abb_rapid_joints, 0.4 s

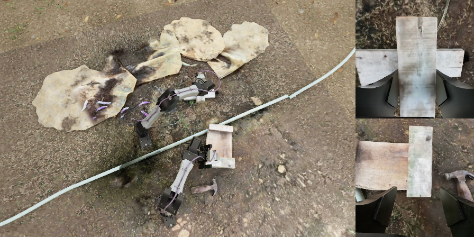R joints 45 102 79 -41 53 55, 360 -71 308, 75 -36 -55, -41 -91 4, 87. L joints 12 137 110 -38 -33 -58, 514 444 197, 23 61 -76, 96 -26 8, 60. Camera 121 -145 1512, 11 31 -94, 94 -34 0
T_ROB_R: MoveAbsJ [45.5,101.9,78.9,-40.7,52.5,55.2], vmax, fine, tool0;
T_ROB_R: g_MoveTo 87.0;
T_ROB_L: MoveAbsJ [11.6,137.3,110.2,-38.3,-33.3,-57.8], vmax, fine, tool0;
T_ROB_L: g_MoveTo 60.1;

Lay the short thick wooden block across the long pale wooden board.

T_ROB_R: MoveAbsJ [45.5,102.3,79.0,-41.6,52.7,55.3], vmax, fine, tool0;
T_ROB_L: MoveAbsJ [10.9,139.5,108.8,-36.0,-34.6,-58.6], vmax, fine, tool0;
T_ROB_L: g_MoveTo 19.2;
